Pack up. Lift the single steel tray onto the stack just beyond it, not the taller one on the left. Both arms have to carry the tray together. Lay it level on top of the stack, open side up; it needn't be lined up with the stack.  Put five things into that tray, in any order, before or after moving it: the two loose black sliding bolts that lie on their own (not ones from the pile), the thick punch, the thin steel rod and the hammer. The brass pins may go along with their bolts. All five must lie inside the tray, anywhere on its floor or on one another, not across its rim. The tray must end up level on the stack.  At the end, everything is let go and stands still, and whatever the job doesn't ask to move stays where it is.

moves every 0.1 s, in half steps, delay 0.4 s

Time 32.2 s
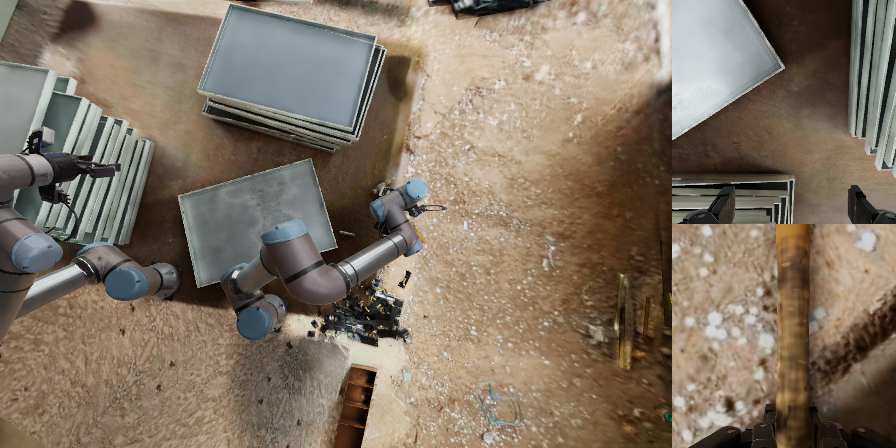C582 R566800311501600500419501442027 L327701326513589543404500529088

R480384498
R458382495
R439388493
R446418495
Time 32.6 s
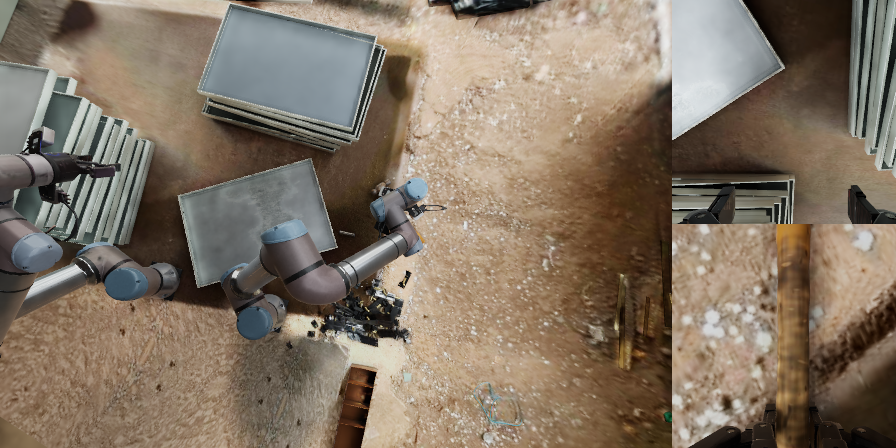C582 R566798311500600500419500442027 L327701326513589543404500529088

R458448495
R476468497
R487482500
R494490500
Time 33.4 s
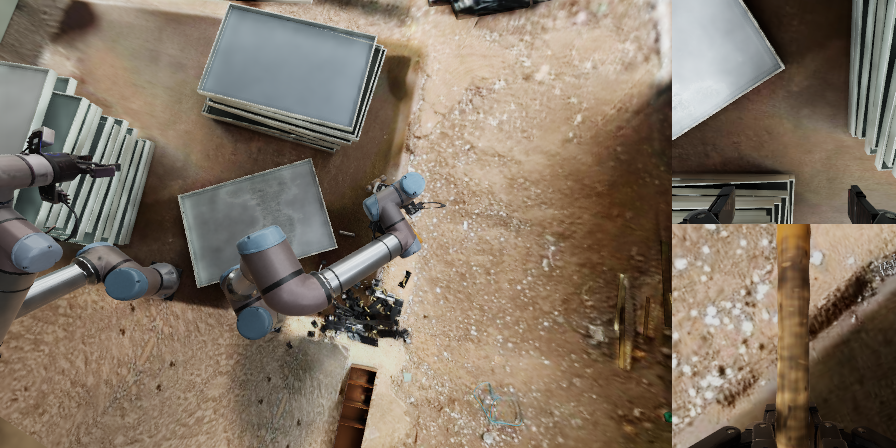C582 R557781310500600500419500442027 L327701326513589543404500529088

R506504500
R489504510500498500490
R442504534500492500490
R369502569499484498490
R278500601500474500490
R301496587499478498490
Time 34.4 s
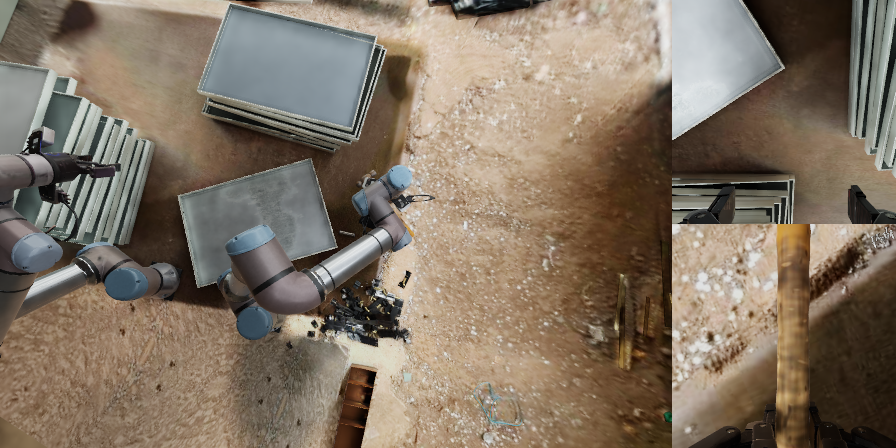C582 R540781319500600500423500436027 L327701326513589543404500529088

R195506534500466500490
R262504520500474500490
R185510497500464500490
R256508488500472500490
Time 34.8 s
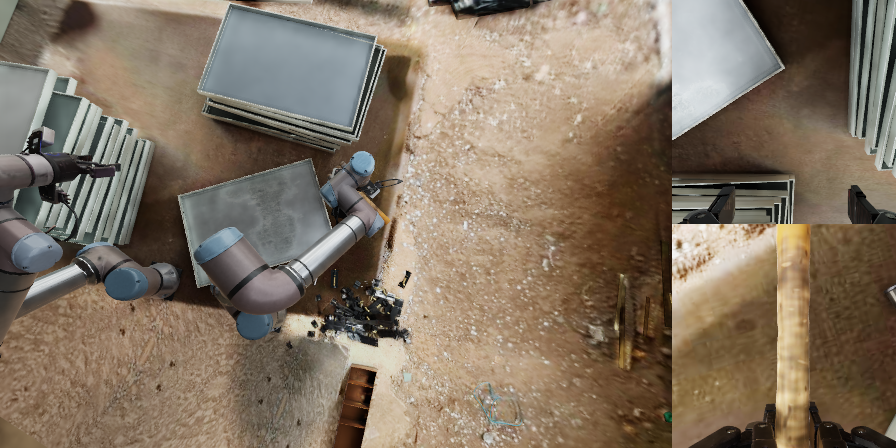C582 R511781328500600500431500428027 L327701326513589543404500529088

R188516456500462500490
R260512457500472500490
R206520420500462500490
R277516431500472500490
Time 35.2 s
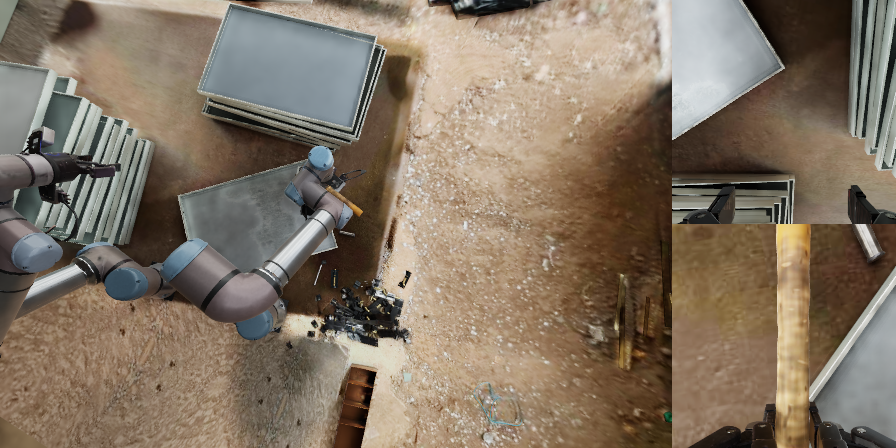C582 R479782331500600500441500419027 L327701326513589543404500529088

R236524391500464500490
R303518409500474500490
R276526372500468500490
R273532343500464500490
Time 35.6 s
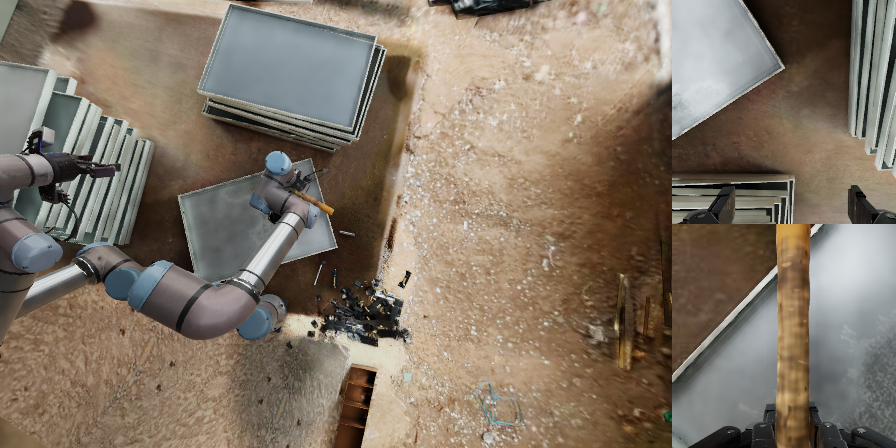C582 R446784325500600500453500412027 L327701326513589543404500529088

R321526368500470500490
R332528356502470499490
R360526365502474499490
R391522387502480499490
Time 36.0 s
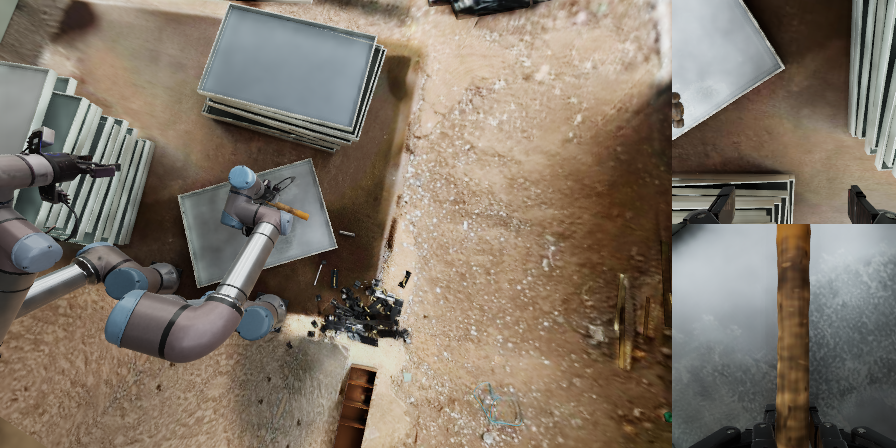C582 R419787312500600500464500407027 L327701326513589543404500529088

R426516417500486500490
R457510447499492498490
R478506472
R489502485
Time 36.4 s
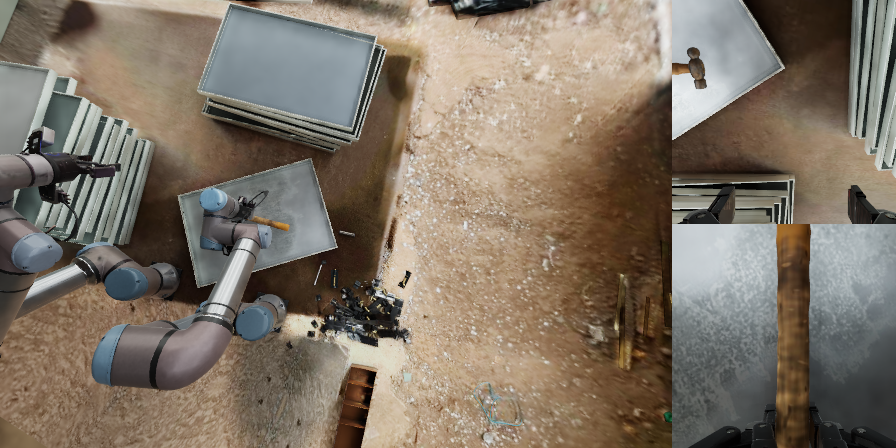C582 R399790296500600500476500403027 L327701326513589543404500529088

R495502491
R498500494
hold
hold
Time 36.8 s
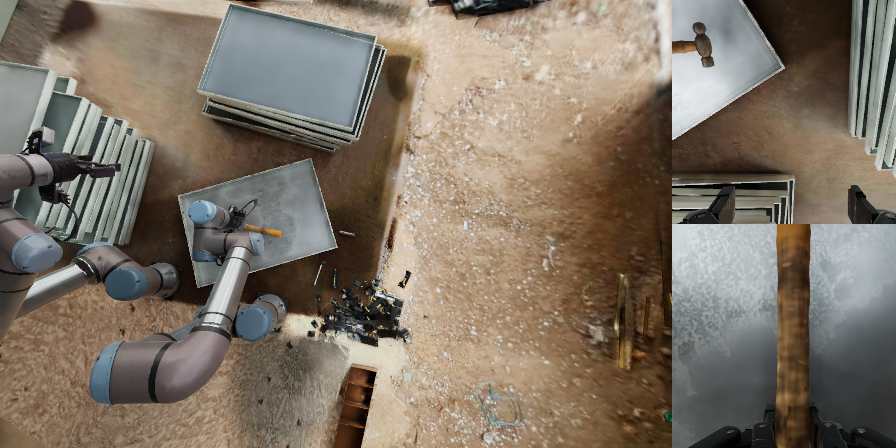C582 R394791290500600500479500402027 L327701326513589543404500529088

hold
hold
hold
hold
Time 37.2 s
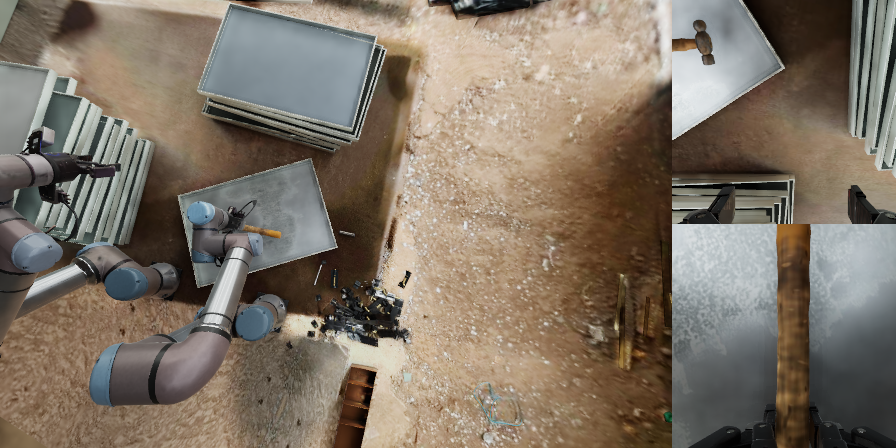C582 R394792289501600500479500402027 L327701326513589543404500529088

R501512502
R501524502
R501536502
R500544500
R500540500
R500536500
R500526500501498502523
R500518500501498502523
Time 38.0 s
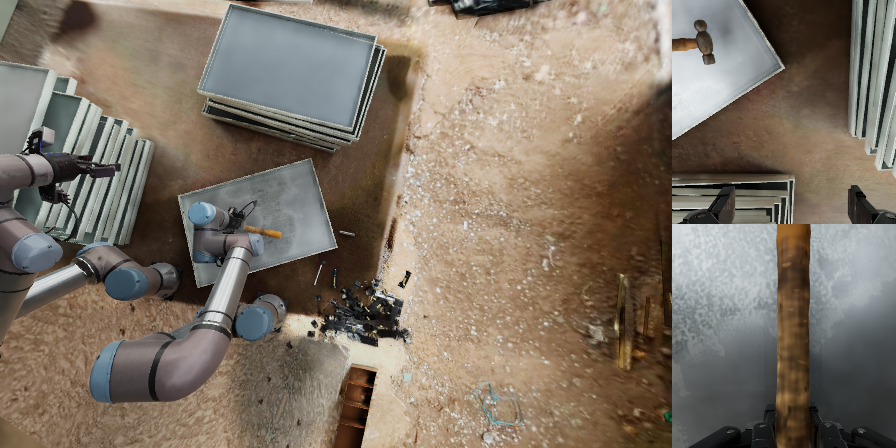C582 R394794289501600500479500402027 L327701326513589543404500529088

R500512500501500502523
R498508501500500500523
R499484498500500500515
R499462498
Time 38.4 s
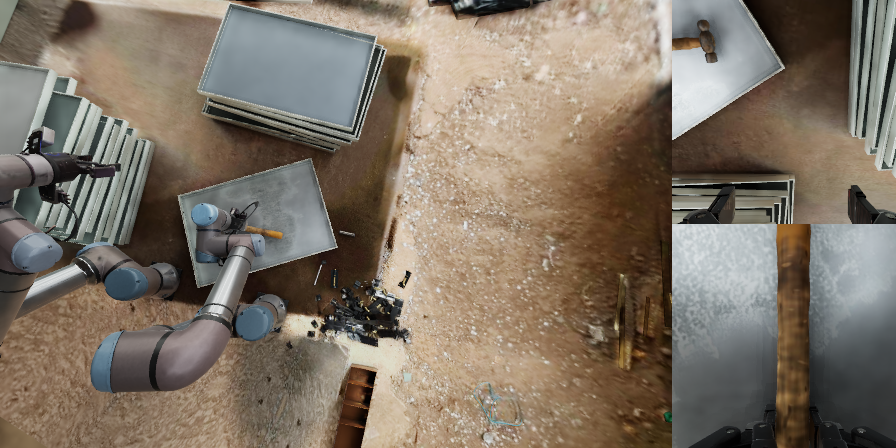C582 R394798289501600500480501402027 L327701326513589543404500529088

R508424493
R518392492
R540388480
R556394473
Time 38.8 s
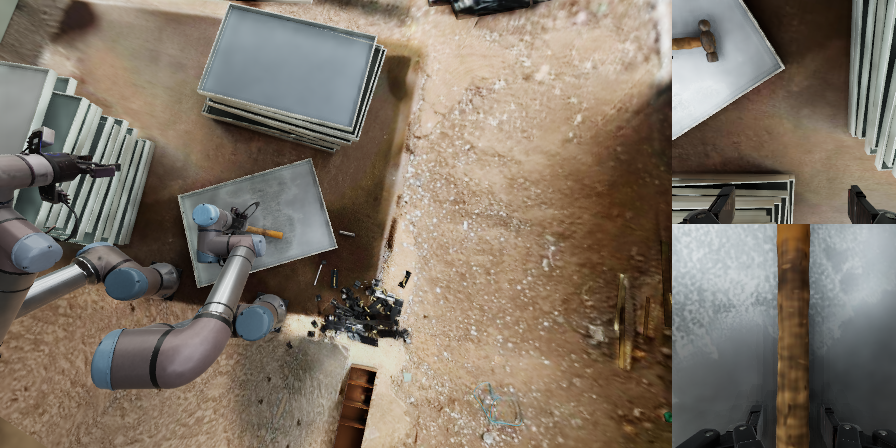C582 R394798289500600500480500402050 L327701326513589543404500529088

R549424475
R536450482
R522472489
R511486494
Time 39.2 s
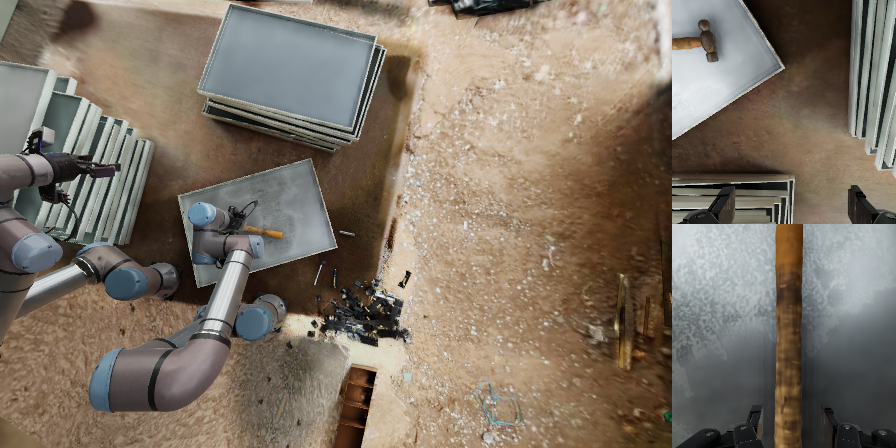C582 R397786287500600501480501402050 L327701326513589543404500529088

R506492498
R504496499
hold
hold
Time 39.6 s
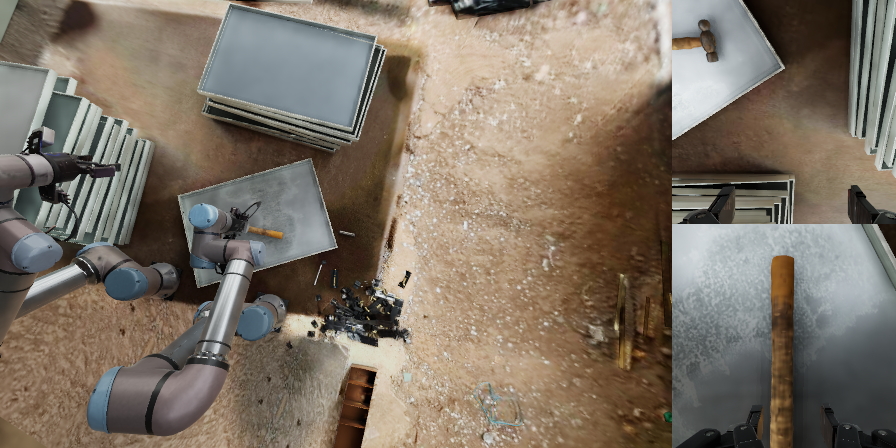C582 R401781285500600501480501402050 L327701326513589543404500529088

hold
hold
R505502503500502500500
R521504506500508500500
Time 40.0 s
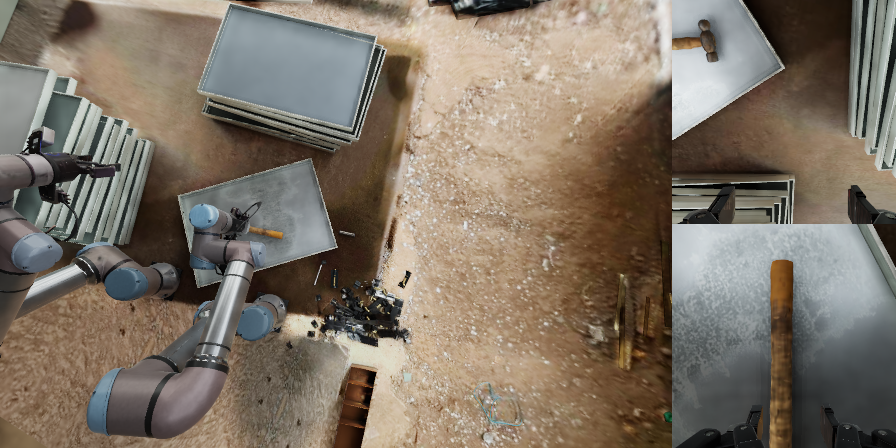C582 R402780285500600501480501402050 L327701326513589543404500529088

R550506511500518500500
R583508515500528500500
R618512513500540500500
R652516508500552500500
R683518500500562500500
R709520488500570500500
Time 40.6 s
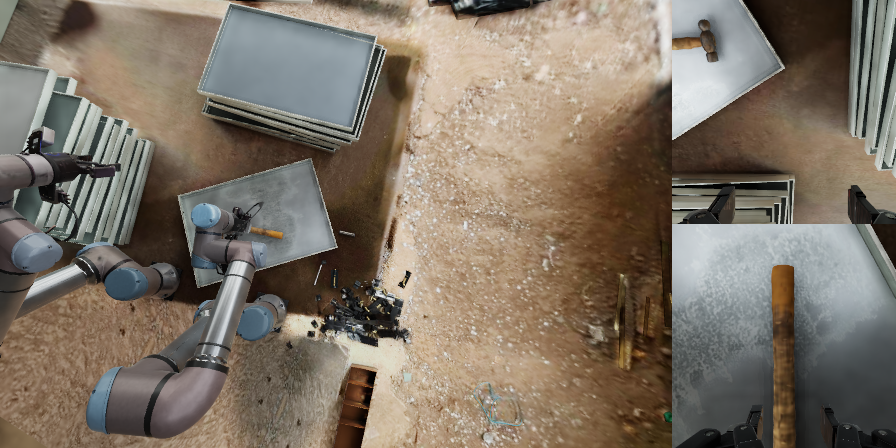C582 R405780286500600501476501403050 L327701326513589543404500529088

R728522469500578500500
R739522446500584500500
R742524424500588500500
R741524399500592500500
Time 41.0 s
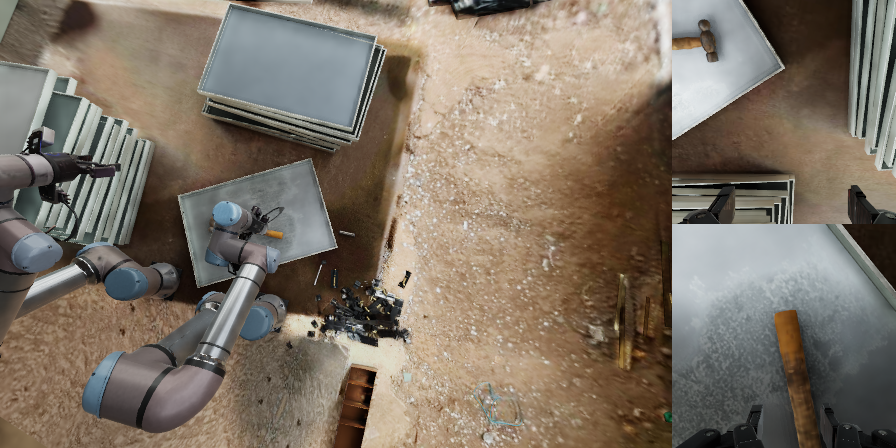C582 R424782287501600501455501411050 L327701326513589543404500529088

R680520415500572500500
R671520399500572500500
R661520383500572500500
R663520364500576500500
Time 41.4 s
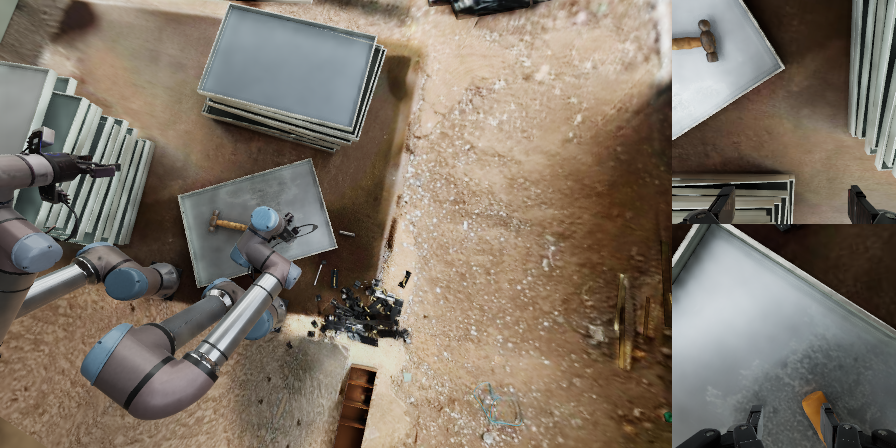C582 R453784281501600500427501432050 L327701326513589543404500529088

R658522347500580500500
R643520339500578500500
R622520341500574500500
R598518352500568500500
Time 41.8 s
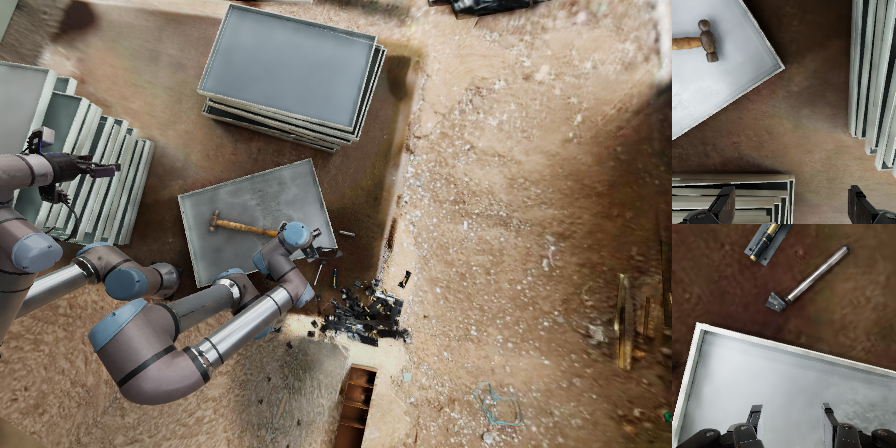C582 R475787269501600500409501458050 L327701326513589543404500529088

R576516367501558502500
R556514391501548502500
R536510418500534500500
R521506449500522500500
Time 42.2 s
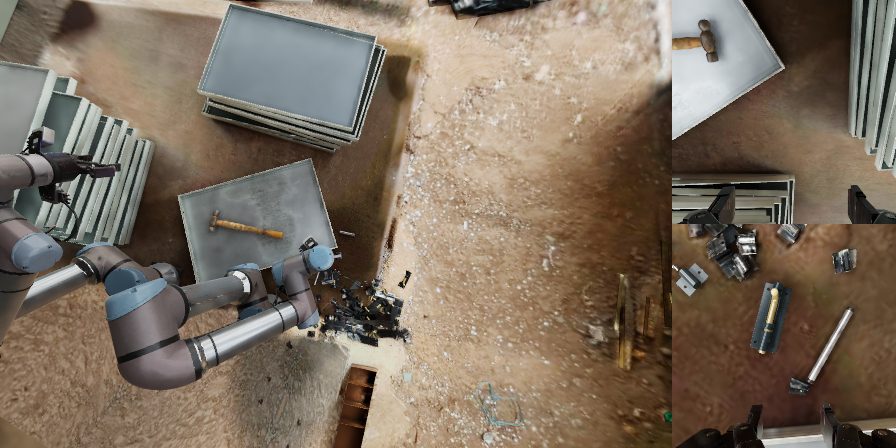C582 R492789250501600500401501488050 L327701326513589543404500529088

R511504471500512500500
R506502485500506500500
R502502493
hold
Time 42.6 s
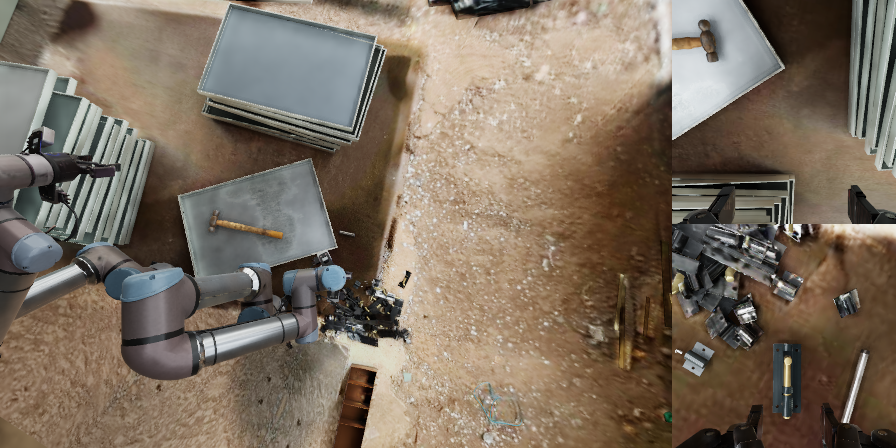C582 R499790238501600500400501507050 L327701326513589543404500529088

hold
hold
hold
hold
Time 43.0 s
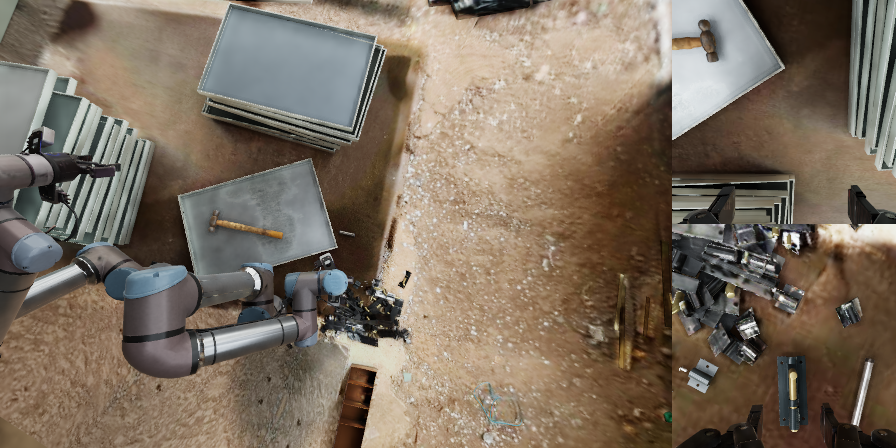C582 R499790236501600500400501510050 L327701326513589543404500529088

R498510494500498500480
R497520486500496500480
R495528478500494500480
R494530477500492500490
R496532474500492500494
R496532474500492500500
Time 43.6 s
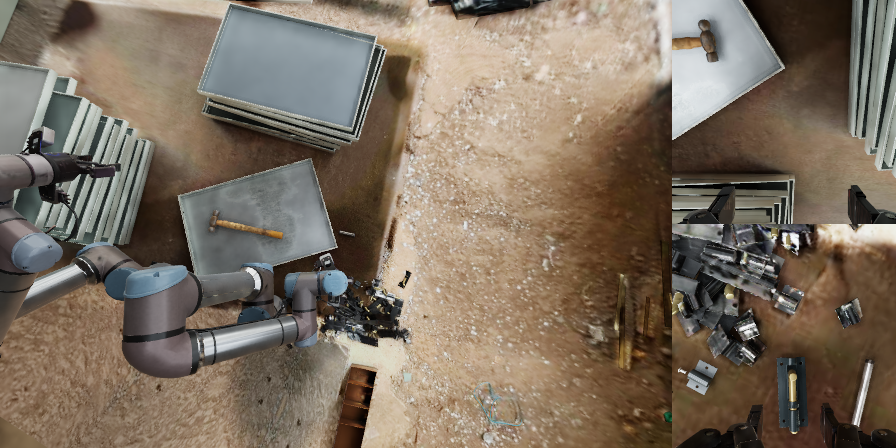C582 R499791235501600500400501509050 L327701326513589543404500529088

R496532480500494500500
R497532486
R497528492
R499524496
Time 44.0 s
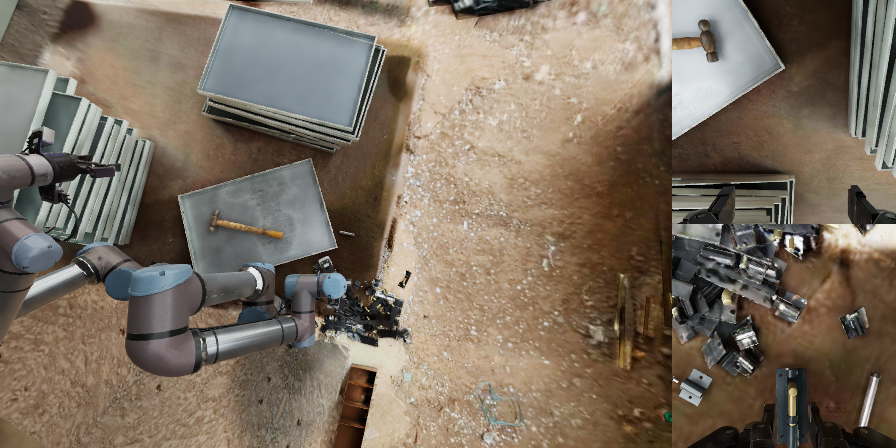C582 R499795232501600500400501506030 L327701326513589543404500529088

R499520498
R500514500
R500510500500500500470
R500506500500500500470
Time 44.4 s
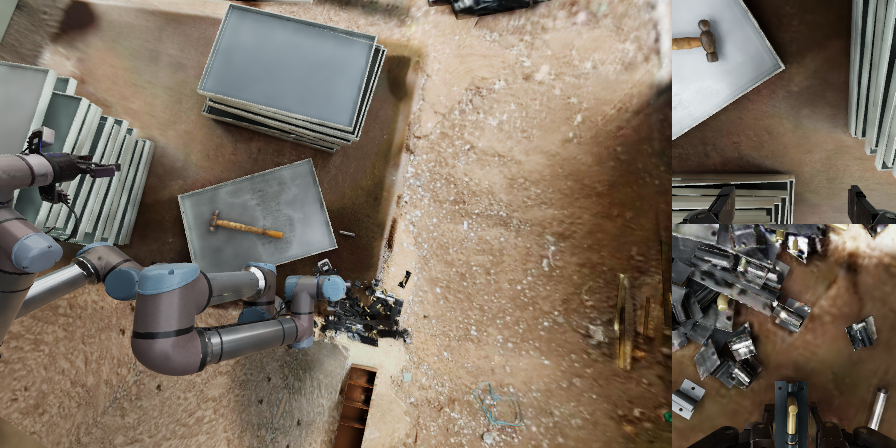C582 R498798231501600500400501505029 L327701326513589543404500529088

R500502500500500500470
hold
R500498500500500500485
R500496500500500500489
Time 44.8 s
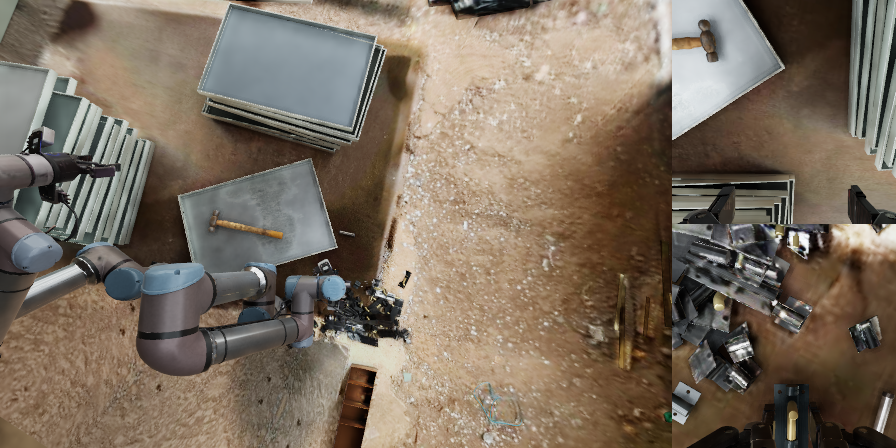C582 R498800231501600500400501504029 L327701326513589543404500529088

R500474500500500500489
R500454500500500500489
R497418509
R492390520
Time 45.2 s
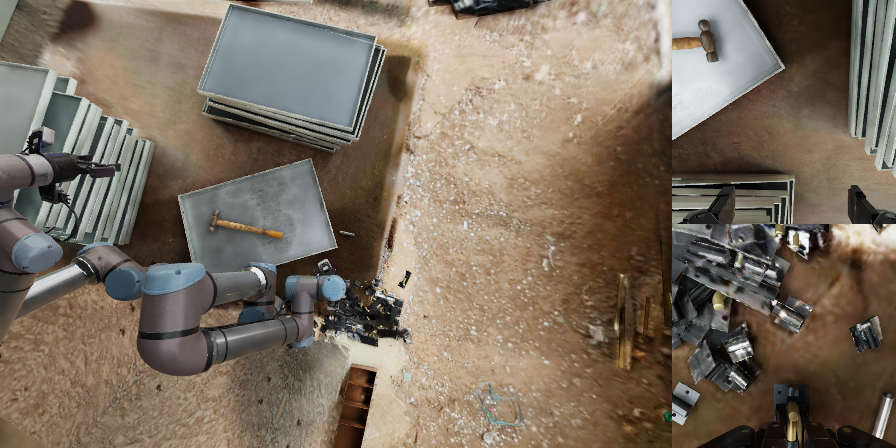C582 R498800231501600500400501504011 L327701326513589543404500529088

R482388540
R470394556
R474424549
R478450537
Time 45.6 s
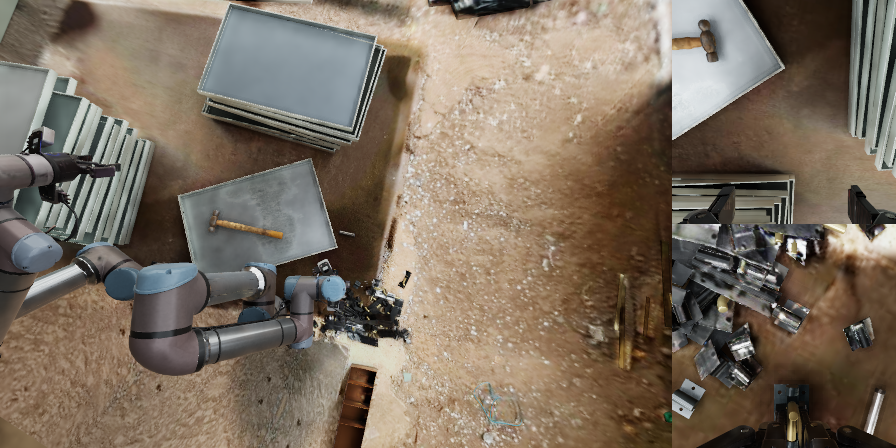C582 R498794231501600500400501504011 L327701326513589543404500529088

R488472521
R493484511
R497492505
R499494503
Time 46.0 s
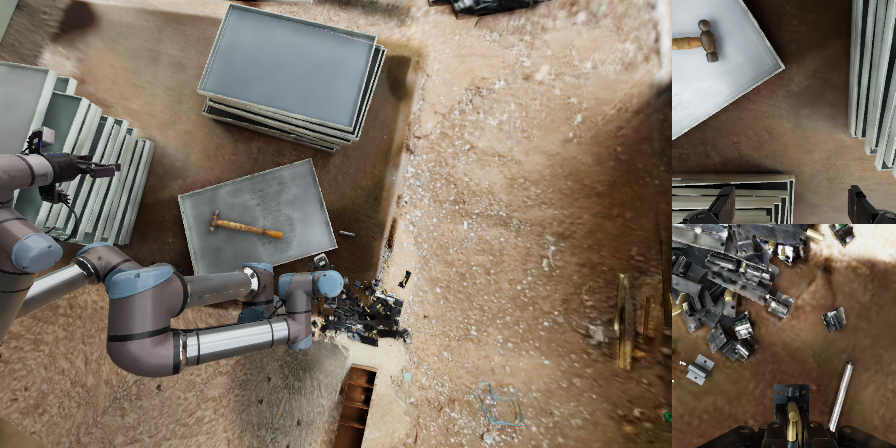C582 R495783237501600500400501504011 L327701326513589543404500529088

hold
hold
hold
hold
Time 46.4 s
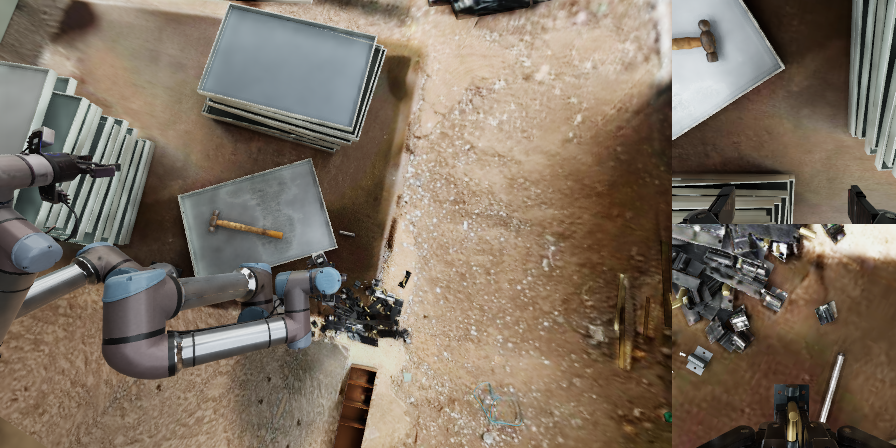C582 R494781238501600500400501504011 L327701326513589543404500529088

R500502506500498500490
R497506528500494500490
R491510562500488500490
R479516602500480500490
R464522638500474500490
R442530669500468500490
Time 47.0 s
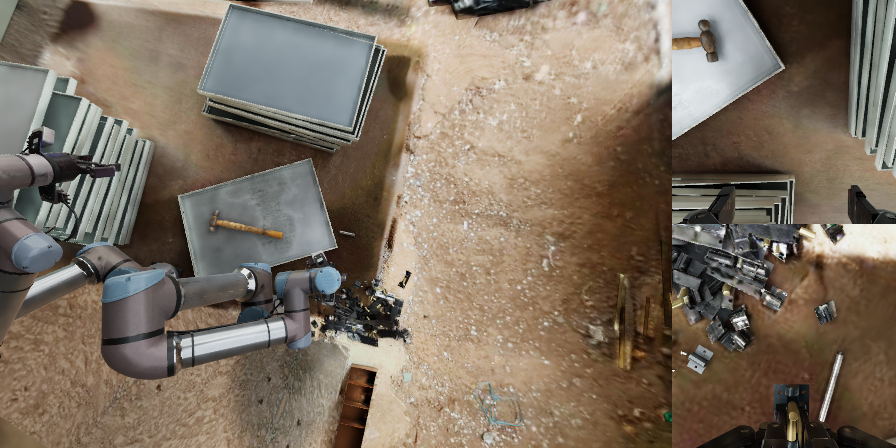C582 R494780239501600500400501504011 L327701326513589543404500529088

R419536687500466500490
R398542694500464500490
R381546689500464500490
R374546672500466500490
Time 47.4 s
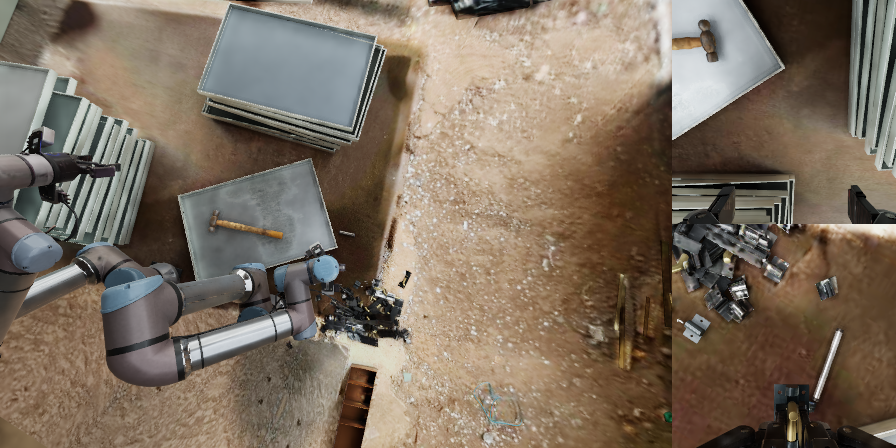C582 R491782251501600500400501495011 L327701326513589543404500529088

R379542643500472500490
R401534607500478500490
R432522569500486500490
R458514539500492500490
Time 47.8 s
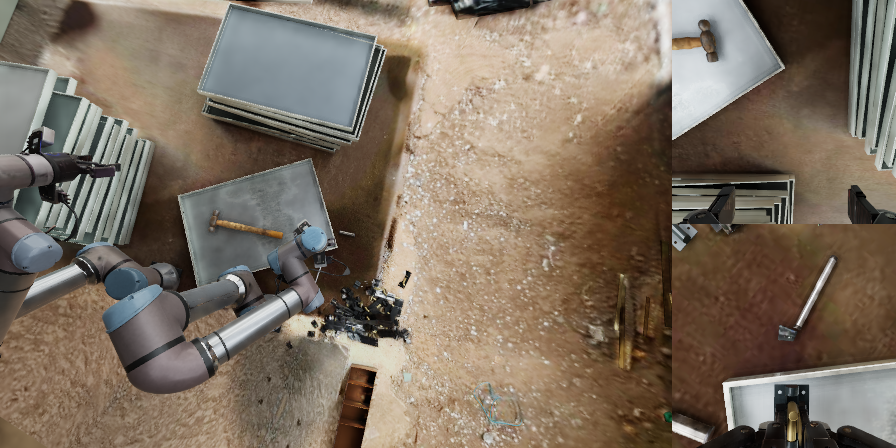C582 R479787274501600500402501481011 L327701326513589543404500529088

R479508520
R490504509
R495502504
hold
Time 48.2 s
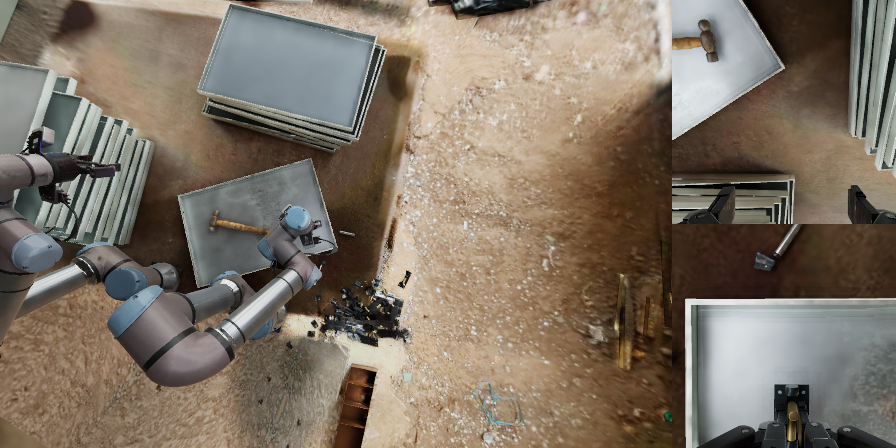C582 R468791286501600500404501472011 L327701326513589543404500529088

hold
hold
hold
hold
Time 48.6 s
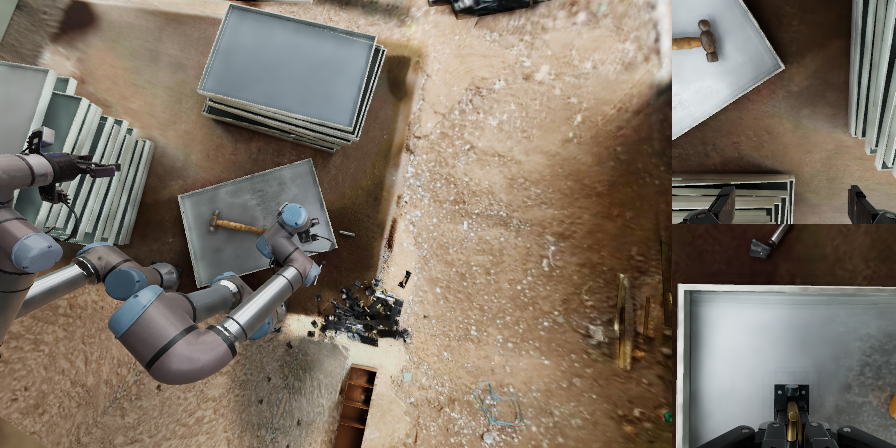C582 R467791288501600500404501472011 L327701326513589543404500529088

R502512499
R502524499
R500536500
R499544498
R499540498
R499536498
R499526498500500500535
R499518498500500500535
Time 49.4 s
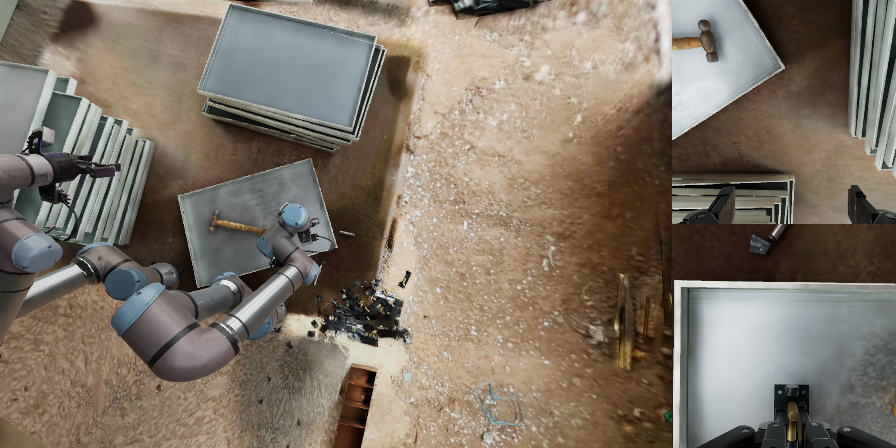C582 R467794288501600500404501472011 L327701326513589543404500529088

R499510498500500500535
R499506498500500500535
R499482498501500502523
R500460500501500502509
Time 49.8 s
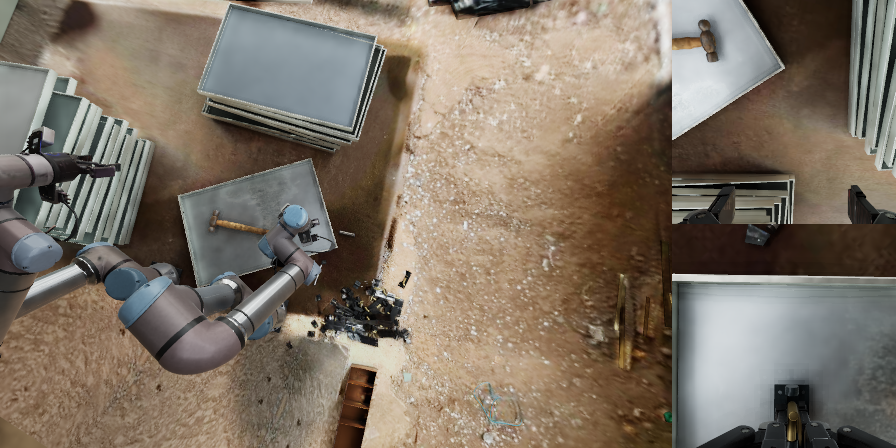C582 R467798288501600500404501472011 L327701326513589543404500529088

R509424495
R520392491
R540388480
R556394473
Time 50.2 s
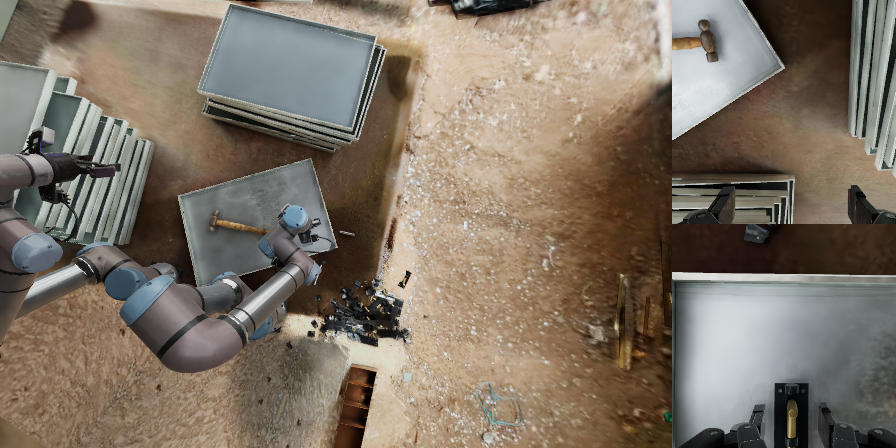C582 R467798287501600500404501472046 L327701326513589543404500529088

R549422475
R536450482
R522472489
R511484494
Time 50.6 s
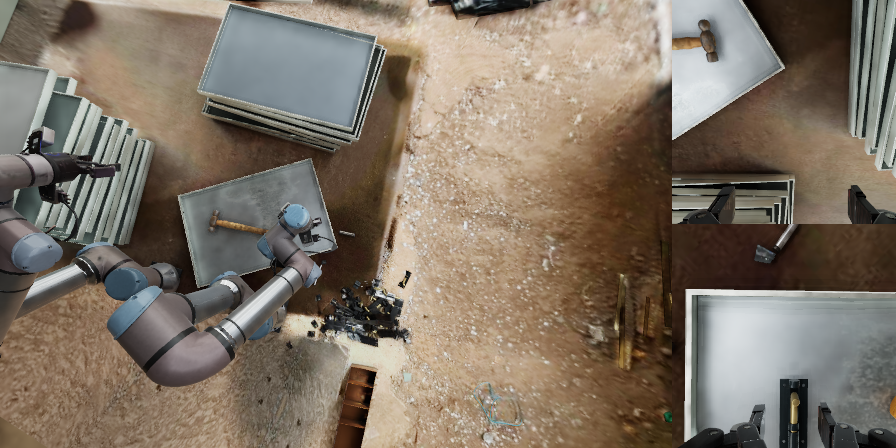C582 R470786286500600500404500472046 L327701326513589543404500529088

R506492498
R504494499
hold
hold
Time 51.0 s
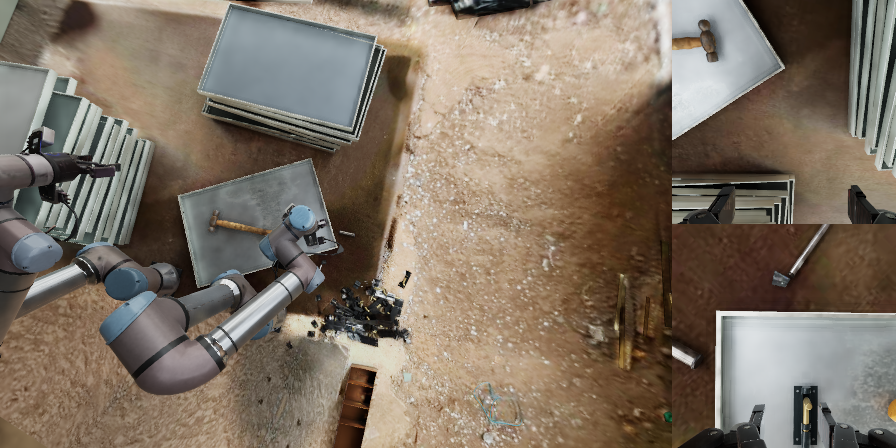C582 R474780284500600500404500472046 L327701326513589543404500529088

hold
hold
hold
R515500501500504500500
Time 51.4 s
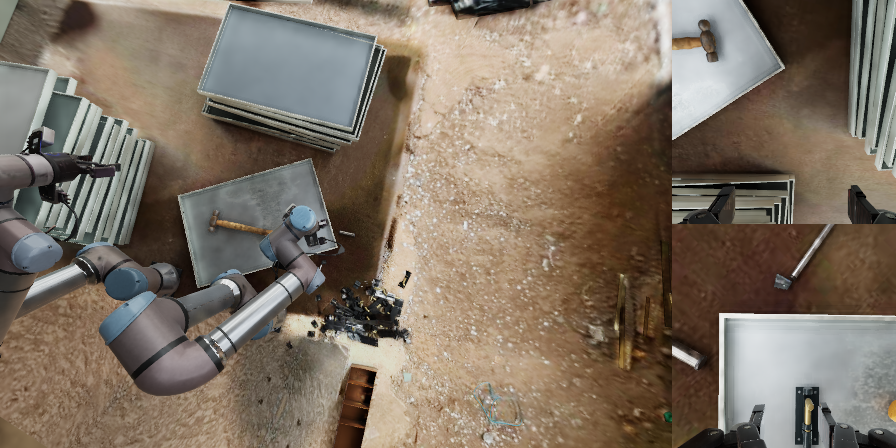C582 R475780284500600500404500472046 L327701326513589543404500529088

R559498501500514500500
R630498499500528500500
R712498485498546501500
R790504459500562500500
R747504458500552500500
R787514420499560498500
R713514431500544500500
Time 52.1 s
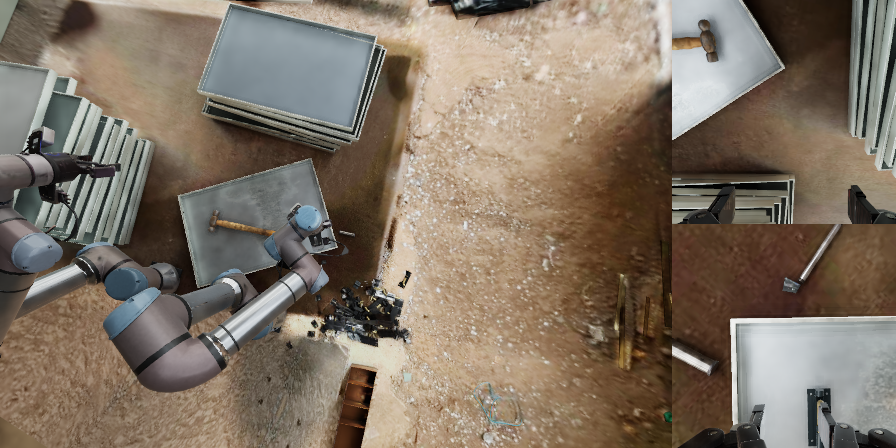C582 R484779284500600500402500479046 L327701326513589543404500529088

R756524390500554500500
R695522408498542501500
R737532363500552500500
R678528388500540500500
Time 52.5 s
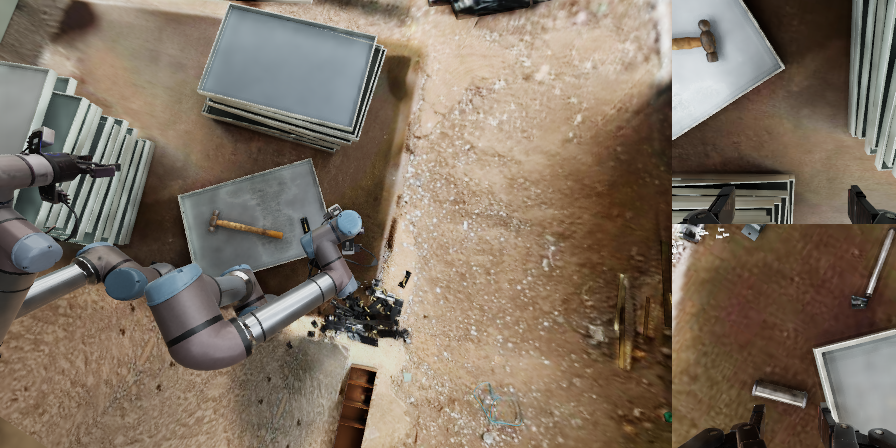C582 R517780278500600500400500502046 L327701326513589543404500529088

R708538345500548500500
R712546318500552500500
R669538347500542500500
R655540345500540500500
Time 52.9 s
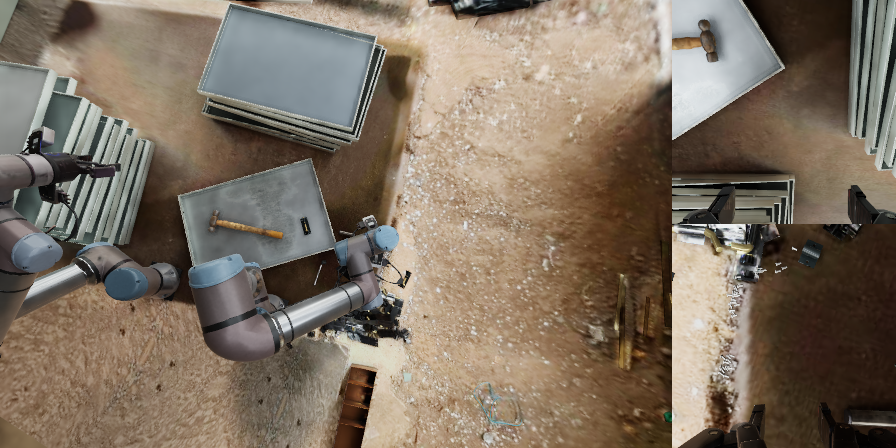C582 R543782265500600500402500522046 L327701326513589543404500529088

R616534373500530500500
R580526410500522500500
R548518442500514500500
R525510468500508500500
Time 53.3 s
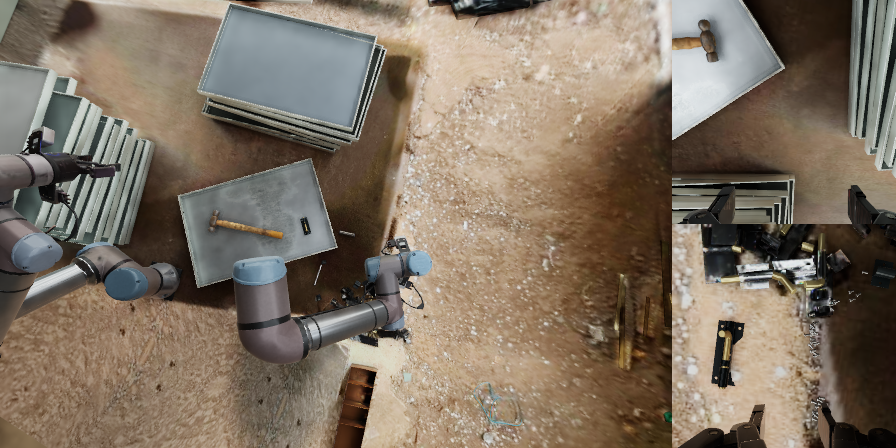C582 R566787247500600500408500540046 L327701326513589543404500529088

R512506485
R506504492
R503504497
hold
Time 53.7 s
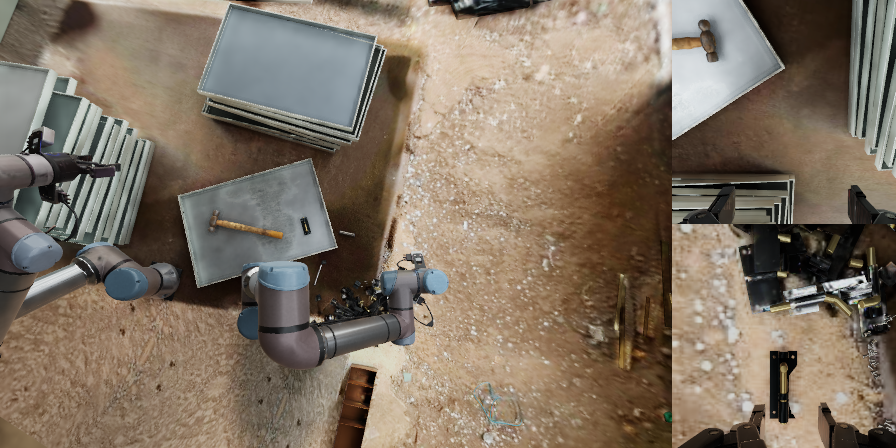C582 R575790236500600500412500548046 L327701326513589543404500529088

hold
hold
hold
hold
